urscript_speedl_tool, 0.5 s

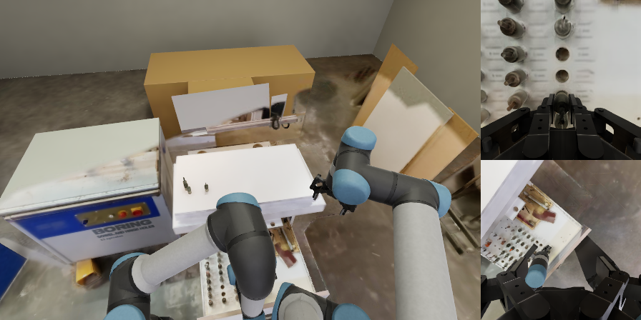R 295 674 432, 0 100 -3, 77 -2 -63, 85. L 107 1222 346, -1 100 0, 98 0 19, 17. Camera 987, 0 73 69, 100 0 0

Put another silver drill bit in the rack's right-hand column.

speedl(in_tool([0.000, 0.000, 0.000, 0.00, 0.00, 0.00]), a=5) # right
rq_move(0) # right
speedl(in_tool([0.000, 0.000, 0.008, 0.00, 0.00, 0.00]), a=5) # left
rq_move(255) # left
